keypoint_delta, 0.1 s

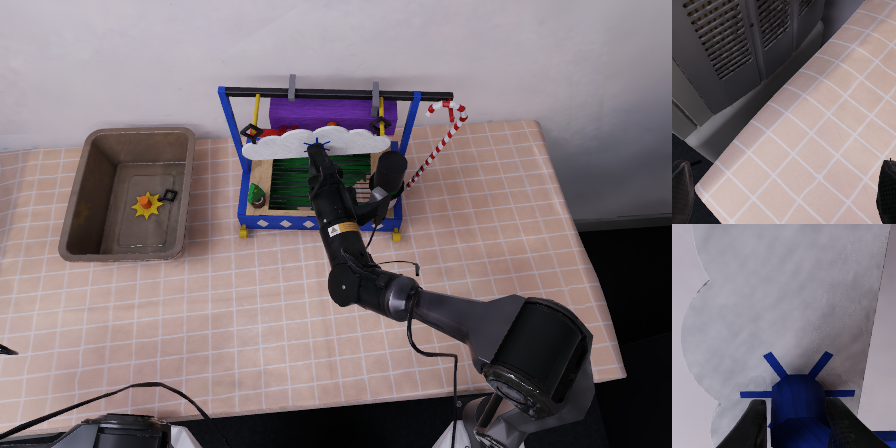R -20 592 403, -29 0 96, 0 100 0, 21. L -556 583 75, -52 73 43, 65 2 76, 80. Camera 856, 2 90 43, 100 -2 0

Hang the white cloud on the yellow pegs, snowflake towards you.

R491501503521520506521477506 L500500500503501503497500497
